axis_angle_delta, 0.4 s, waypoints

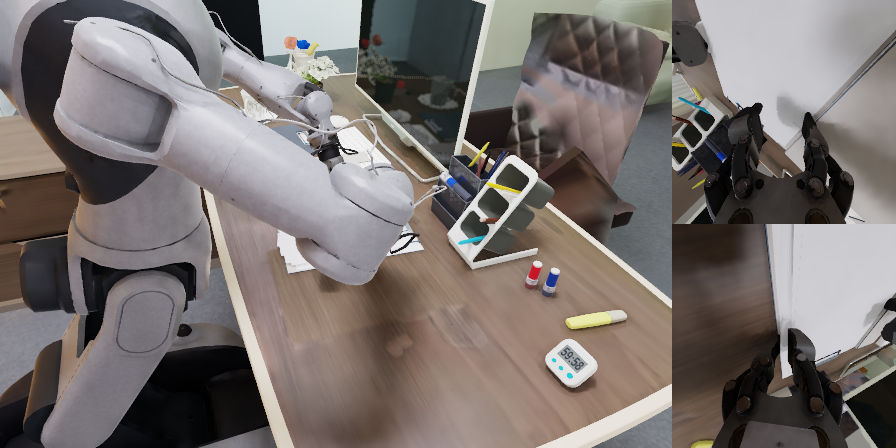R 376 -59 15, 5 40 -91, 11 91 41, 10. L 405 141 29, 13 -57 -81, -17 79 -59, 50. Camera 51 -771 675, 27 76 -59, 94 -35 -1

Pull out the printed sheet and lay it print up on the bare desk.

right position: -0.5 -1.5 0.1; rotation: -0.63 0.77 0.14 0.5; gripper: 0.0
left position: -0.3 0.1 -0.5; rotation: 0.86 0.47 0.19 0.7; gripper: 5.0
